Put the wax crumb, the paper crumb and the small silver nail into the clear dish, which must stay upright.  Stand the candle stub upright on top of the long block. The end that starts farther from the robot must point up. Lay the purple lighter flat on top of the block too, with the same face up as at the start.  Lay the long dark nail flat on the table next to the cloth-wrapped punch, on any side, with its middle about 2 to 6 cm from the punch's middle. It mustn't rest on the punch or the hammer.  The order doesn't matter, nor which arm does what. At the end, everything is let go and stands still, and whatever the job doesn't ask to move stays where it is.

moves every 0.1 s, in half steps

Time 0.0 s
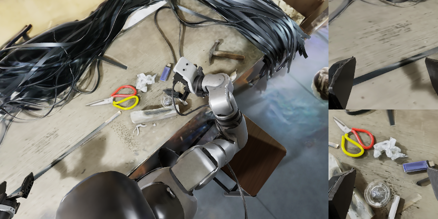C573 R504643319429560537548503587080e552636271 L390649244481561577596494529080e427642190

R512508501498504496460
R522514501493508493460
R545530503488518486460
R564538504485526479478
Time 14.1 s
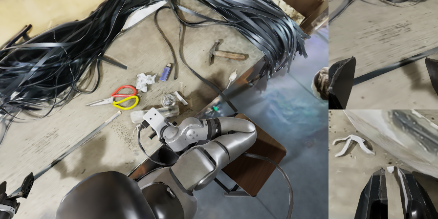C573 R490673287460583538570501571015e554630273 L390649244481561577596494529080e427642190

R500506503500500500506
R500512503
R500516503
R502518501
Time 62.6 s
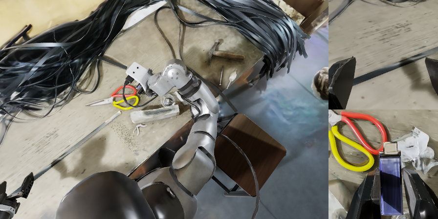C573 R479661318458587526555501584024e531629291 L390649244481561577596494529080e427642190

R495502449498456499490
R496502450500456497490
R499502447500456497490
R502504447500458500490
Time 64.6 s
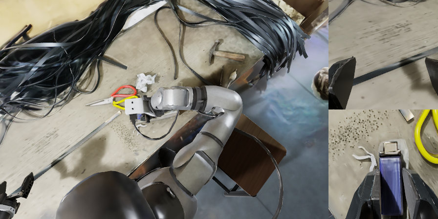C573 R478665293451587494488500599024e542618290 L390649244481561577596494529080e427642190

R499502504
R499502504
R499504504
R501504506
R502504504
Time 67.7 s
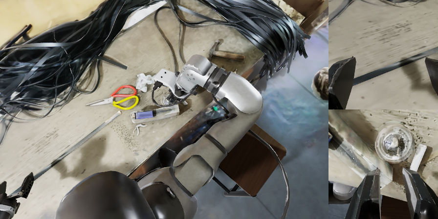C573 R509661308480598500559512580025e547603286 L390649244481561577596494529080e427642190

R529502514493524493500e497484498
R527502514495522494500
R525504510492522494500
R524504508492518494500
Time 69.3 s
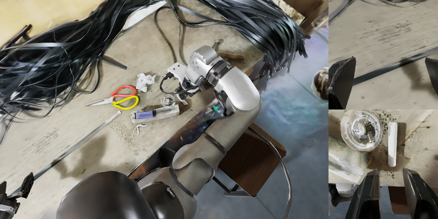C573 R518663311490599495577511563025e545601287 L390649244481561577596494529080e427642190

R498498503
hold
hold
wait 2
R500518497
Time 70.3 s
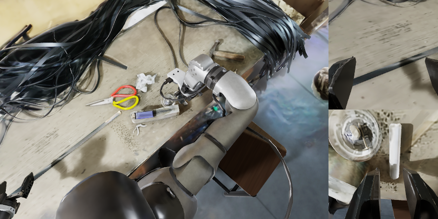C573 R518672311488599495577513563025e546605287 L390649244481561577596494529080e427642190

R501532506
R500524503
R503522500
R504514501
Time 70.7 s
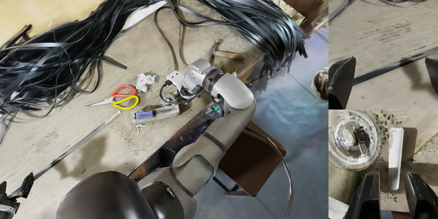C573 R517676311488599496576512564025e545608288 L390649244481561577596494529080e427642190

R504508501
R504506501
R504504501500500497476
R504504501500500497476
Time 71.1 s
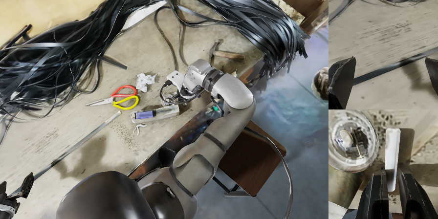C573 R517677311488599496576512563012e545608288 L390649244481561577596494529080e427642190

R504504498500498497488
R504504498501498498489
R503502500501498498489
R503488500
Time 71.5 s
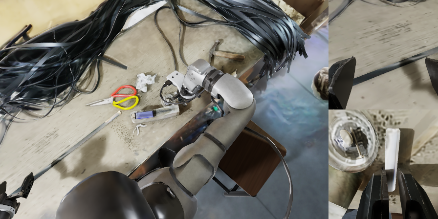C573 R517677311488599496576512564012e546607287 L390649244481561577596494529080e427642190

R503472500502498501490
R494458501505492511490
R483450503511486523490
R476460505516478529490
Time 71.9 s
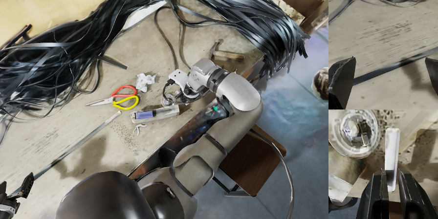C573 R519671310484599498573514567012e547601285 L390649244481561577596494529080e427642190

R470468508521474532490
R466476510518476530490
R471482509514482525490
R482490504507490515490
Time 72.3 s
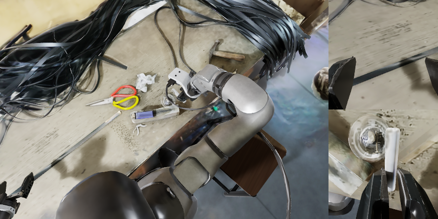C573 R515668311469595504562517577012e547593282 L390649244481561577596494529080e427642190

R492494504504496508490
R496496502
R500496503
R502496501
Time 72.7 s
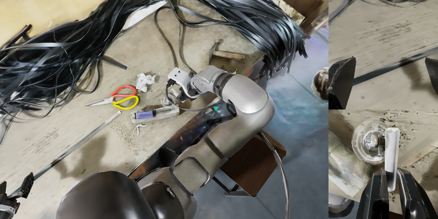C573 R514667312467594505560518578012e547592281 L390649244481561577596494529080e427642190

hold
hold
hold
hold
R497498500502498504490
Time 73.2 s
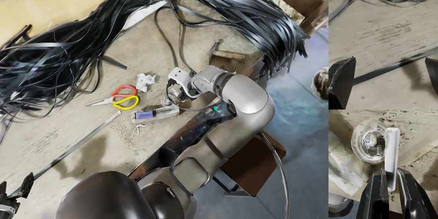C573 R514667312466594505560517578012e547592281 L390649244481561577596494529080e427642190

R494496501503496510490
R488490503508492523490
R482486504511490533490
R479482505515488541490
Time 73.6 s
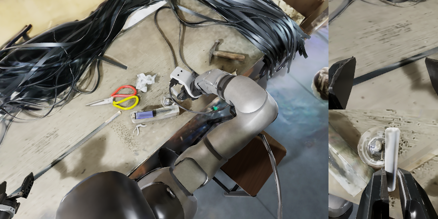C573 R512665312454588507554521582012e546589280 L390649244481561577596494529080e427642190

R476480505516488543490
R478480504517486542490
R479480505517486542490
R480482503518486540490
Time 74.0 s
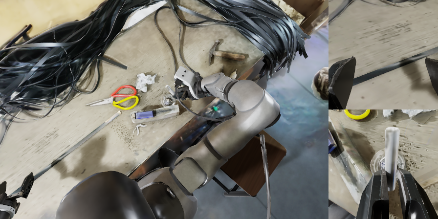C573 R508661313432572510540526588012e547591280 L390649244481561577596494529080e427642190

R483482503519484541490
R484480501521484540490
R486480499521484540490
R485480497520484537490
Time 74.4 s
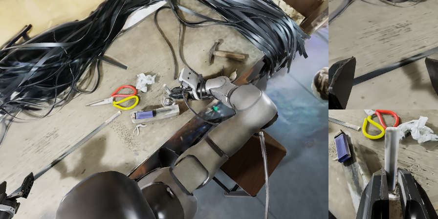C573 R504658312415552509524524594012e549597281 L390649244481561577596494529080e427642190

R485482497522484538490
R486482495523486536490
R489482495525488538490
R490482490525490538490
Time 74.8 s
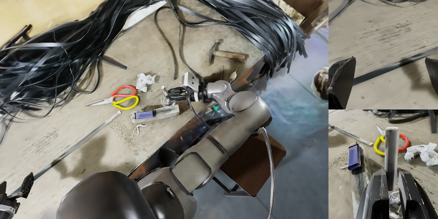C573 R501655310405530505510516598012e552607282 L390649244481561577596494529080e427642190

R489484485525492538490
R493486473525500538490
R499490464523506536490
R498492472516506526490
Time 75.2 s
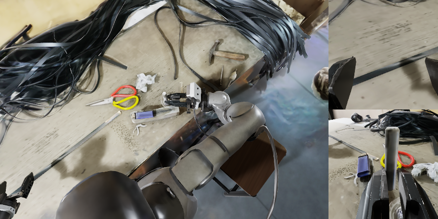C573 R500654305401507508508505600012e553617279 L390649244481561577596494529080e427642190

R499498477513508517490
R502506477507508510490
R503512472503508510490e516528472
R502510477501506508490e516524472
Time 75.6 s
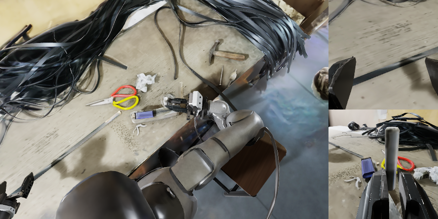C573 R501655301401499513513502599012e555621276 L390649243481561577596494529080e427642190

R500504483503506507490
R495500489503504507490
R499506487501504506490
R501512488
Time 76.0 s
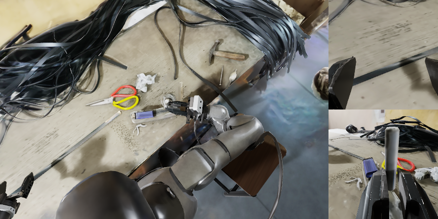C573 R501655300401496516516500599012e556624274 L390649244481561577596494529080e427642190

R501514488
R501510491
R501506491e505508486
R500504493e505506486
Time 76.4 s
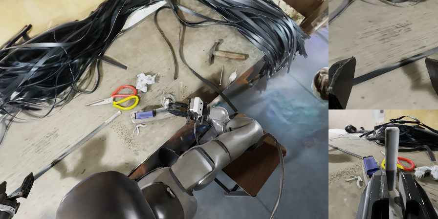C573 R501656299402496517517499599012e556625273 L390649243481561577596494529080e427642190

R499504494
R495500496
R498502496
R499502494
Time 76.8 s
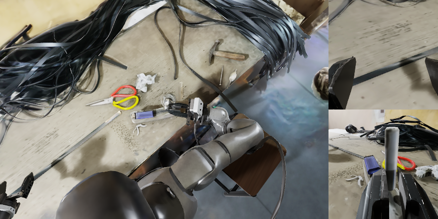C573 R501656299401496517517500599012e556626272 L390649244481561577596494529080e427642190

R500502497
hold
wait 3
R501502498
R501504498
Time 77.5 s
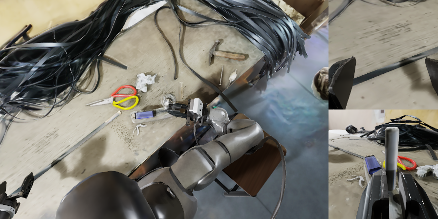C573 R501657299402495517517501599012e556626271 L390649243481561577596494529080e427642190

R501508498
R501512498
R501510498
R500508500
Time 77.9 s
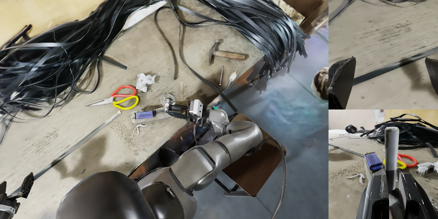C573 R501658298402496517517501599012e556628271 L390649243481561577596494529080e427642190

R500504500e503508490
Re503506490
R502502501500500500525
R502502501500500500525
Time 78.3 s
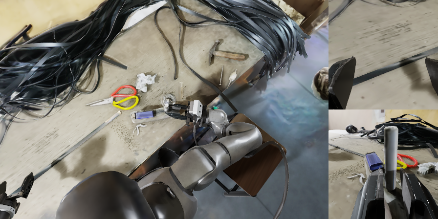C573 R501659298402495517517501599026e556629269 L390649243481561577596494529080e427642190

R502500501500502500518
hold
hold
hold
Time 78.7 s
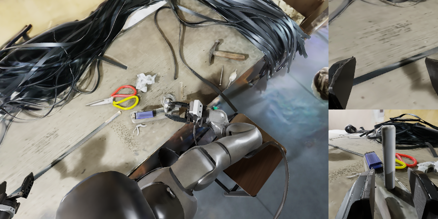C573 R501659298402495518518501598036e557629269 L390649243481561577596494529080e427642190

hold
R510496497
R520494497
R532488496
R537484500
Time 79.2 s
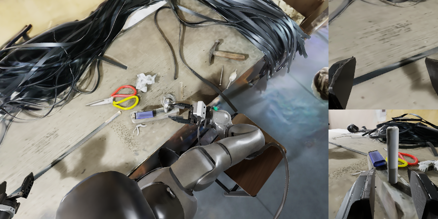C573 R505658296401496516516501599036e558627268 L390649243481561577596494529080e427642190

R536482501
R530484502
R523486502
R526484502e511492478
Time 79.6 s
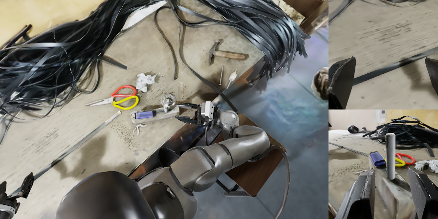C573 R510656296401496516516501599036e559625266 L390649243481561577596494529080e427642190

R530478500e514488473
R520484502
R505490504
R500498503
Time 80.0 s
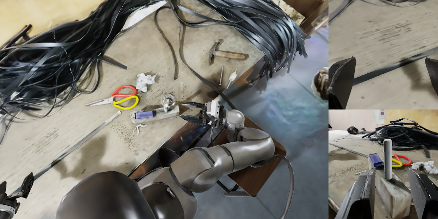C573 R513653296402495517517500599036e561623263 L390649243481561577596494529080e427642190

hold
hold
hold
hold
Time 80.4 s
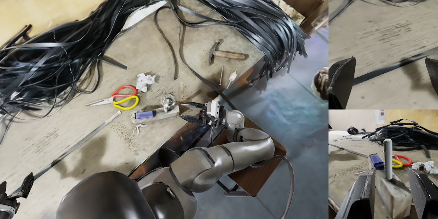C573 R513653296402495517517501599036e561624263 L390649243481561577596494529080e427642190

hold
hold
hold
hold
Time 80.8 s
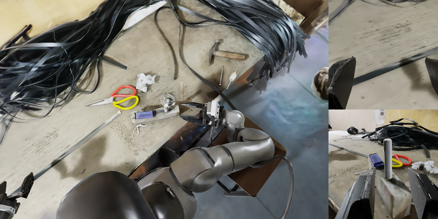C573 R513653296402495517517501598036e561624263 L390649243481561577596494529080e427642190

hold
hold
hold
hold
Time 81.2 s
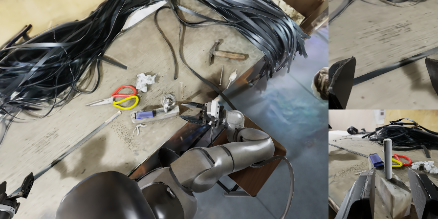C573 R513653296402495517517501598036e561624263 L390649243481561577596494529080e427642190

hold
hold
hold
hold
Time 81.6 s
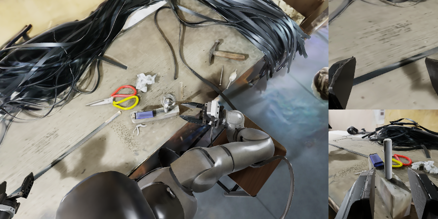C573 R513653296402495517517501598036e561624263 L390649243481561577596494529080e427642190

done
